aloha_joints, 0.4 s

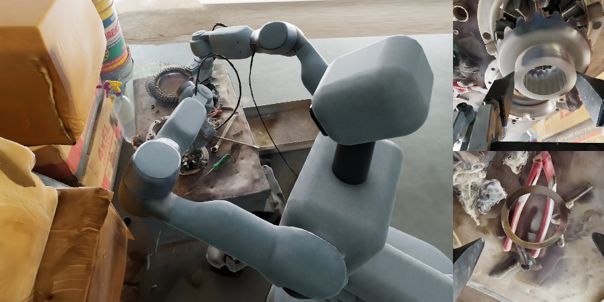R joints -137 -60 59 43 55 -7 -68, 623 -416 76, 0 -1 -100, 98 -22 0, 101. L joints -48 -83 83 -86 13 -26 58, 531 -110 160, 33 -12 -94, 34 94 0, 57. Camera 61 430 1016, 29 -54 -79, -88 -48 0
[-0.832, -1.452, 1.447, -1.500, 0.225, -0.456, 1.008, 0.56, -2.398, -1.042, 1.024, 0.746, 0.961, -0.113, -1.186, 1.00]

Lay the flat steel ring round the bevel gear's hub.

[-0.764, -1.434, 1.412, -1.517, 0.278, -0.440, 1.039, 0.15, -2.437, -1.046, 1.031, 0.735, 0.965, -0.110, -1.162, 1.00]
